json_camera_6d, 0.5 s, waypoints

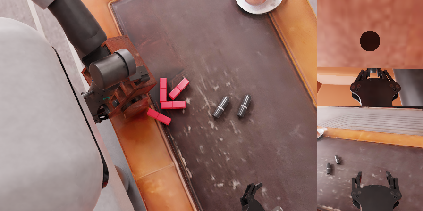R 267 232 940, 68 -34 65, 56 82 -15, 72. L -178 22 1009, -33 38 87, 53 83 -16, 19. Camera 1124, 0 -20 -98
{"right": {"position": [0.267, 0.232, 0.940], "rotation": [0.479, -0.468, -0.743, 0.559, 0.815, -0.153], "gripper": 0.072}, "left": {"position": [-0.178, 0.022, 1.009], "rotation": [0.780, -0.409, 0.473, 0.532, 0.832, -0.158], "gripper": 0.019}}

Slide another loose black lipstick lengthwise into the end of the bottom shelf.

{"right": {"position": [0.267, 0.232, 0.940], "rotation": [0.479, -0.468, -0.743, 0.559, 0.815, -0.153], "gripper": 0.072}, "left": {"position": [-0.158, 0.014, 1.029], "rotation": [0.786, -0.407, 0.465, 0.530, 0.830, -0.170], "gripper": 0.000}}
